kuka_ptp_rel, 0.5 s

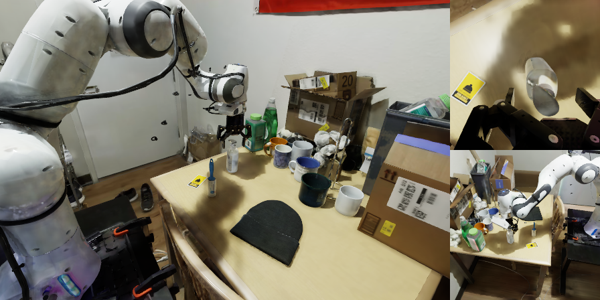R joints 15 39 3 -92 -3 130 130, 657 213 121, -1 1 -100, 93 -36 -2, 84. Camera 108 -485 579, 52 72 -47, 82 -58 2

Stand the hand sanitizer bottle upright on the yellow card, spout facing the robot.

PTP_REL {A1 -0.03, A2 0.31, A3 0.00, A4 0.03, A5 -0.02, A6 0.27, A7 0.00}
GRIP(84.0)
